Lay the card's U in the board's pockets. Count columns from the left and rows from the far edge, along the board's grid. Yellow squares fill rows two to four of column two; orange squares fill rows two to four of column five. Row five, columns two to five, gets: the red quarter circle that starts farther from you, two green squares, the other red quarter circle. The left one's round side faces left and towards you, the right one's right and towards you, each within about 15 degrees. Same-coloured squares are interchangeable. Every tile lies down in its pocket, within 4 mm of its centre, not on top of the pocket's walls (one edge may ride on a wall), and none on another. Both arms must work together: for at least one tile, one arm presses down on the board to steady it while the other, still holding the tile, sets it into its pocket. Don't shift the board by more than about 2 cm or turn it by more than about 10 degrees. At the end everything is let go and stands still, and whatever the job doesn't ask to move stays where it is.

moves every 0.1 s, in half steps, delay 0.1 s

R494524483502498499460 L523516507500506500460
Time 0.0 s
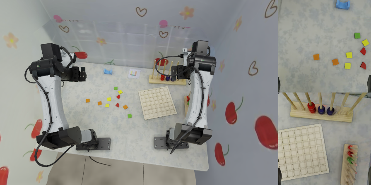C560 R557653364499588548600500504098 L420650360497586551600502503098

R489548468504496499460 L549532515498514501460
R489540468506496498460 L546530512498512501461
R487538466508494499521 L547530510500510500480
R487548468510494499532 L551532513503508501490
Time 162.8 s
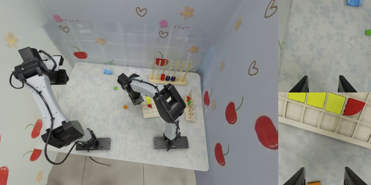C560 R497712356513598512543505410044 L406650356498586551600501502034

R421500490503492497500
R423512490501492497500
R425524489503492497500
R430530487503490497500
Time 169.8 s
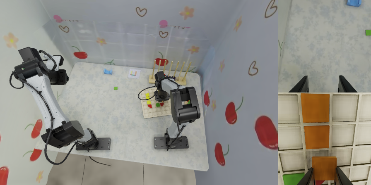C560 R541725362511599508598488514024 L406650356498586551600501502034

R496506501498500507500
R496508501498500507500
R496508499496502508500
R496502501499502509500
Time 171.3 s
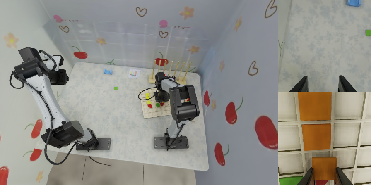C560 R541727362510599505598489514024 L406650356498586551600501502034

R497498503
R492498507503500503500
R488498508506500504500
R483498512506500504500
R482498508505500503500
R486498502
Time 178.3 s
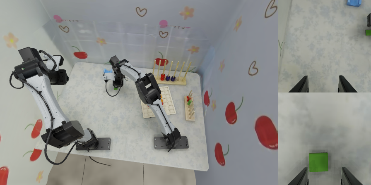C560 R458722392464593503495495600038 L406650356498586551600501502034

R494506500
R497504499
hold
hold
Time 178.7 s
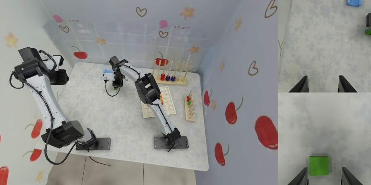C560 R457723392463593501495496600038 L406650356498586551600501502034

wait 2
R503508497497500499500
R505516496497500497500
R506522494494500496500
R506522494494500496500
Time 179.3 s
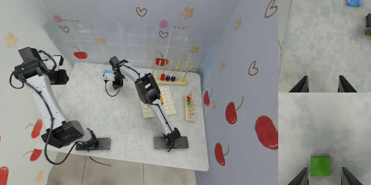C560 R457724392463593500494498600038 L406650356498586551600501502034

R505520496
R502516499497500497500
R501516497
R503520497
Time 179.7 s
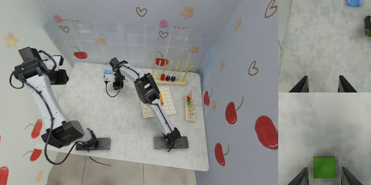C560 R458727391465594497494501600038 L406650356498586551600501502034

R503516497
R503512497
R504514494
R506514494
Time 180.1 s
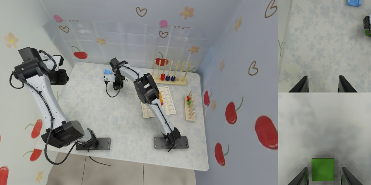C560 R457727391465594498494500600038 L406650356498586551600501502034

R507514496
R506514494
R506512494
R504508494
R504502499
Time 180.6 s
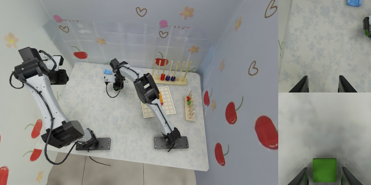C560 R458729390465594497494501600038 L406650356498586551600501502034

hold
hold
R502500499499500498481
R502500499499500498481
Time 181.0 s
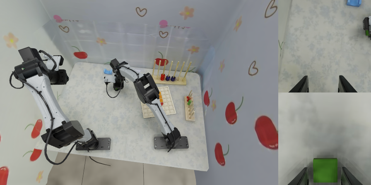C560 R458729390465594497494501600033 L406650356498586551600501502034

R500500500499500498490
R500500500499500498495
R500500500499500498495
R501500502499500498495
R498484507503500501505
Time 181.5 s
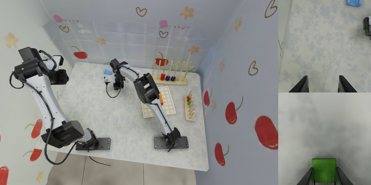C560 R458729390466594497494502600024 L406650356498586551600501502034

R493468511508500504500
R490446514511500509500
R489424516516500511500
R511408507517500507500
R530390496518498505500
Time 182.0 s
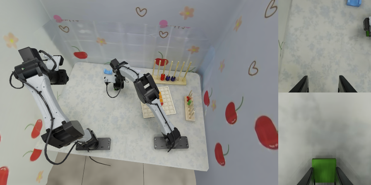C560 R458728390466594496494502600024 L406650356498586551600501502034

R555398482519498500500
R572422476518498498500
R585446476516500497500
R564462490512500498500
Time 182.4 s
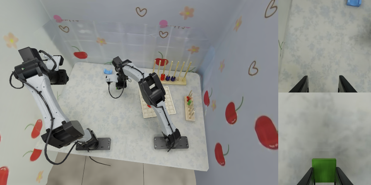C560 R466718385467594500492498600024 L406650356498586551600501502034

R564466490512500498500
R568468484514500498500
R582466473514498498500
R560462489515500499500
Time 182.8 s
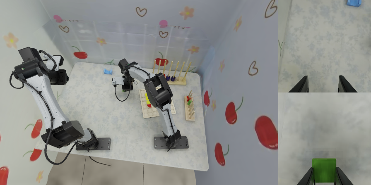C560 R477718380470596500492497600024 L406650356498586551600501502034

R560464489516498499500
R566472483516498499500
R583474471513498496500
R561470486514500498500
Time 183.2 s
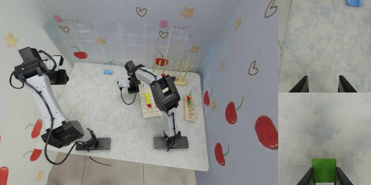C560 R487717375472596502490495599024 L406650356498586551600501502034

R559472487515500499500
R567478480514498498500
R583480471513498496500
R560476484514498498500
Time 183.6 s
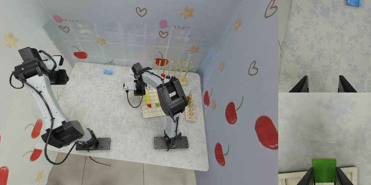C560 R497716370474597504490493599024 L406650356498586551600501502034

R558476485516498497500
R567482478513498496500
R583484471513498494500
R561482482513498496500
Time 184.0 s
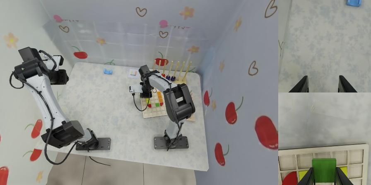C560 R507715366477597507489490599024 L406650356498586551600501502034

R559494481513496496500
R565508474513496494500
R575514471513498494500
R555506482513498494500
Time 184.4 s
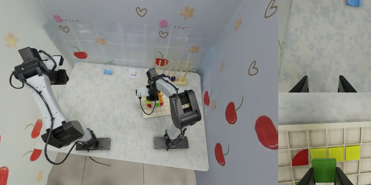C560 R517716361479597509488488599024 L406650356498586551600501502034

R539514489513496494500
R528522495513496494500
R529528491508498493500
R527522491509500495500
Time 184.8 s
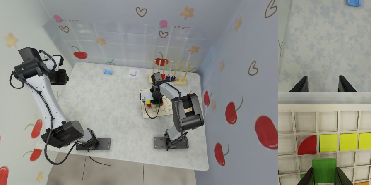C560 R523720359481597512486485598024 L406650356498586551600501502034

R520512498509502495500
R516508497505502496500
R512506498503502497500
R511508496499502496500
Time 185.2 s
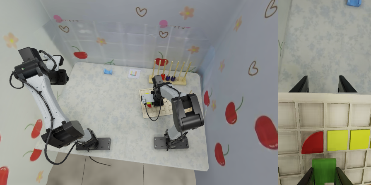C560 R525724358482598513485485598024 L406650356498586551600501502034

R511508496
R511512496
R511512496497502497500
R511514494
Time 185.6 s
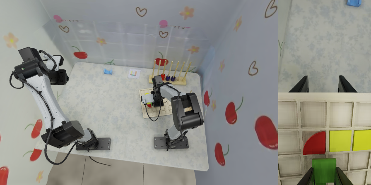C560 R525725357483598511485486598024 L406650356498586551600501502034

R511514494
R510506497
R510504497
R510504499
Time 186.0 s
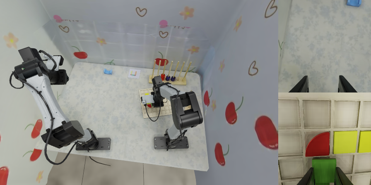C560 R525726356484598509484488598024 L406650356498586551600501502034

R510504499
R508504499
R506502498
R504498501
R503498501
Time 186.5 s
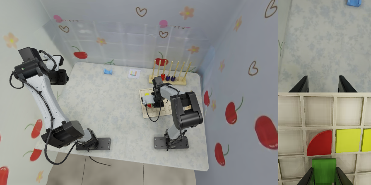C560 R526727356484598509485488598024 L406650356498586551600501502034

R503498501
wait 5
R497498497497500499500
R493496492
R491496490496500499500
R487496487494500500500
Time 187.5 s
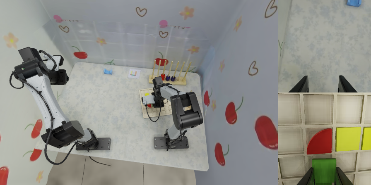C560 R526727356485598510485488598024 L406650356498586551600501502034

R488496489
R487496494
R487496498
R487496498
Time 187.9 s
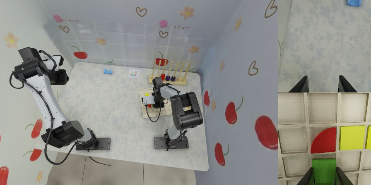C560 R527727355486599509486489598024 L406650356498586551600501502034

R489496497
R489496497
R489496499
R492496501
R493496504
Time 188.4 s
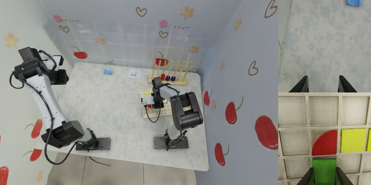C560 R526727354486599507486490599024 L406650356498586551600501502034

R496496506
R496496506
R496498506
R497498505
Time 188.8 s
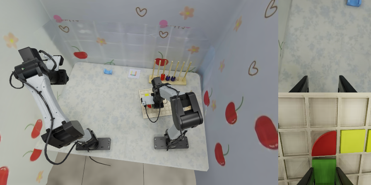C560 R526727354486599507486491599024 L406650356498586551600501502034

hold
hold
hold
hold
R497502497
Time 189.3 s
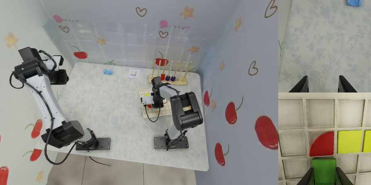C560 R525726355485599508486490598024 L406650356498586551600501502034

R496502495
R496502495
R498502494
R500502494
R500502494
R498502494
R500502494
R501502496
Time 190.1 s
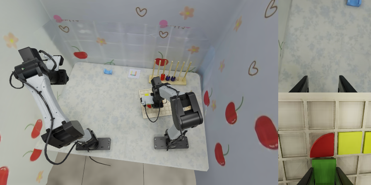C560 R525726354485599507486490598024 L406650356498586551600501502034

R501502496
R501502496
R503502495
R503502495
R503502495
R503502495
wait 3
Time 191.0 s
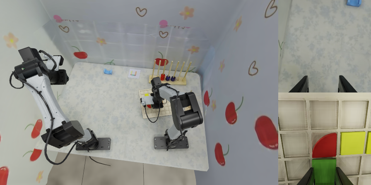C560 R525727354485599507486491599024 L406650356498586551600501502034

hold
hold
hold
R500500500498500501514
R500500500498500501509
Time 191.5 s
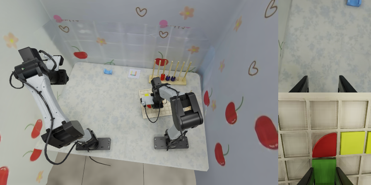C560 R525727354485599507486491599027 L406650356498586551600501502034

hold
hold
hold
hold
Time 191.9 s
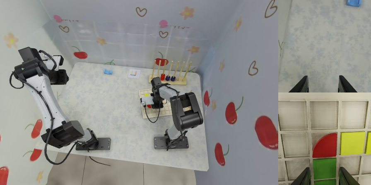C560 R525727354485599507486491599034 L406650356498586551600501502034

hold
R496476514511500503500
R493450523523500505500
R499418521513500513540
R505402515498498520540
R514394523489496525537
R519388532490494528518
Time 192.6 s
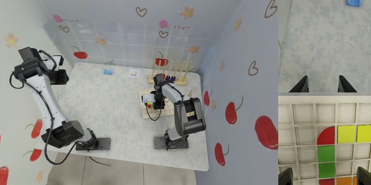C560 R526716353480598505487493599077 L406650356498586551600501502034

R531390532489490531508
R540398533487488532500
R527434531497488522500
R507468529507488515500
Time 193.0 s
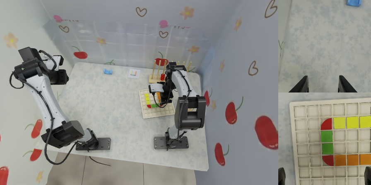C560 R532698355467594493488503599090 L406650356498586551600501502034

R497490516507490508500
R499494511504496505500
R502494512
R504494511
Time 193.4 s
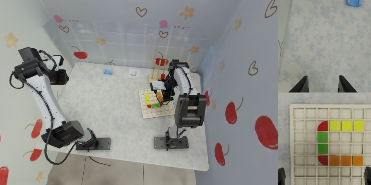C560 R532696356463593493484501599090 L406650356498586551600501502034

R503496510
R502498506
hold
hold
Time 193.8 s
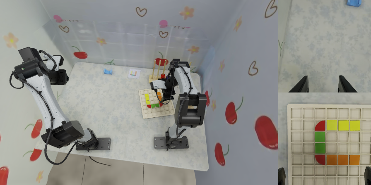C560 R533695358462592494484500599090 L406650356498586551600501502034

hold
hold
hold
hold
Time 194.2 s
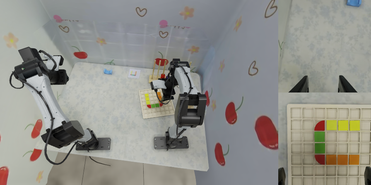C560 R533695358462592494484500599090 L406650356498586551600501502034

hold
hold
hold
hold
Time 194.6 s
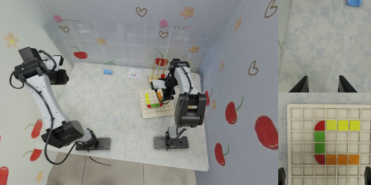C560 R533695358462592494484500599090 L406650356498586551600501502034

hold
hold
hold
hold
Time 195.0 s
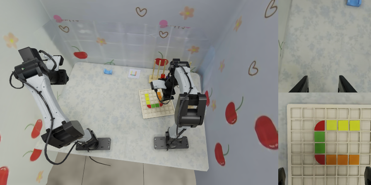C560 R533695358462592494484500599090 L406650356498586551600501502034

done
